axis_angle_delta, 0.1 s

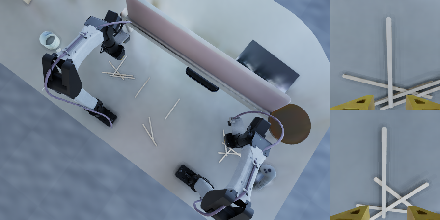R 276 -322 99, 1 0 -100, 67 -75 1, 26. L 292 381 99, 0 0 -100, 4 -100 0, 22. Camera 124 -43 964, 9 7 -99, 58 -81 -1

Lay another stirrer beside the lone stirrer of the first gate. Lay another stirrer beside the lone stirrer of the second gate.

right position: -0.7 -0.1 -3.8; rotation: -0.08 0.94 -0.32 1.5; gripper: 2.7
left position: -1.6 -0.4 -3.9; rotation: -0.24 0.82 0.52 1.7; gripper: 2.2
